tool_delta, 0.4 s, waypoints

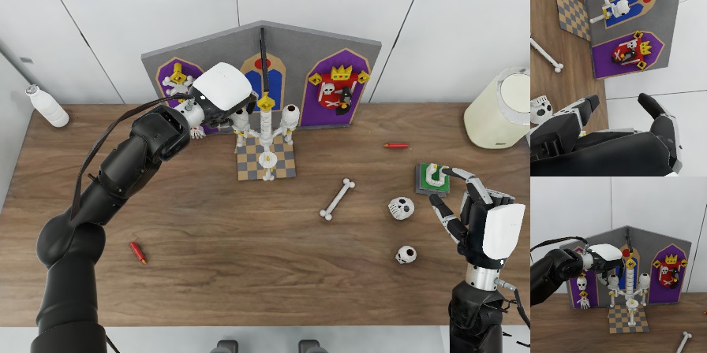R 319 599 249, -42 36 83, 10 -89 44, 49, tips -11 119 180, -8 189 174, -12 129 110, -34 125 105, -51 127 109. L -57 647 431, 14 99 5, 82 -14 55, 35, tips 54 128 170, 50 185 164, 41 131 105, 62 128 97, 78 128 96. Camera 849, 0 91 41, 100 0 0

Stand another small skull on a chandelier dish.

R493481499511493499507t500500500i500500500m500500500 L500500498500500499521t502494501i501505500
